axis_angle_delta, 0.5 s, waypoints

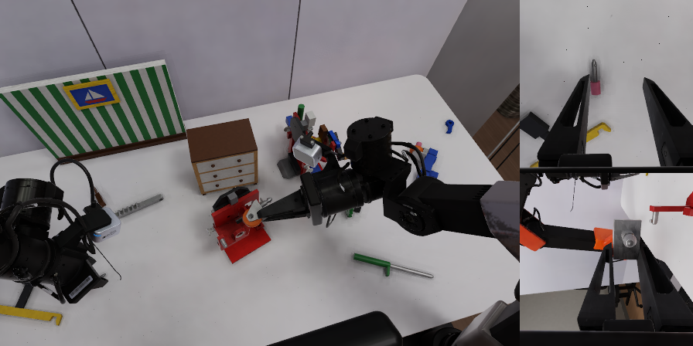R 265 -39 187, 2 98 -20, 7 -20 -98, 18. L 285 258 77, 11 -16 -98, -86 -50 -1, 41. Camera 58 25 663, 51 -13 -85, -26 -97 0

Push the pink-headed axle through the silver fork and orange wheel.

right position: -0.2 0.1 0.1; rotation: 0.00 -0.81 0.58 0.5; gripper: 0.0
left position: 0.2 4.8 -2.9; rotation: 0.82 0.52 0.24 9.2; gripper: 4.2
